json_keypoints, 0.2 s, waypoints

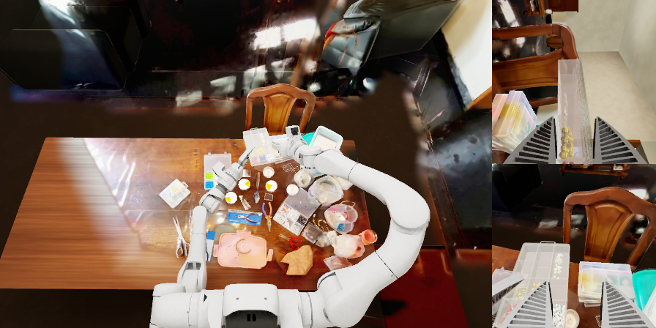R 663 -154 345, 62 18 -76, 24 -97 -3, 68. L 676 -22 238, 81 -58 0, 0 -1 100, 51. Camera 50 21 1415, 42 -1 -91, 0 -100 1
{"right": {"points": [587.8, -176.2, 436.0, 651.9, -111.6, 346.2, 673.6, -197.2, 343.5]}, "left": {"points": [578.5, 47.5, 238.9, 676.2, -22.3, 273.9, 676.2, -21.9, 203.1]}}

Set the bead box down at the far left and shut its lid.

{"right": {"points": [588.0, -176.1, 435.2, 652.1, -110.7, 345.5, 674.0, -197.7, 342.7]}, "left": {"points": [584.4, 92.1, 249.1, 681.0, 15.9, 262.2, 679.7, 27.9, 203.3]}}
